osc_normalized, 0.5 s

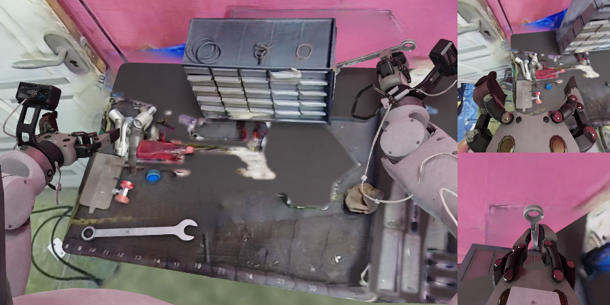R 677 -328 105, 98 9 -18, -11 -54 -84, 13. L 450 243 203, 79 -13 -59, -14 -99 2, 121. Camera 103 -191 871, 40 20 -89, 11 -98 -18

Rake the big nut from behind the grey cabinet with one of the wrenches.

[-0.003, -0.091, 0.003, -0.013, -0.002, -0.001, 1.00, 0.000, 0.000, 0.000, 0.000, 0.000, 0.000, -1.00]
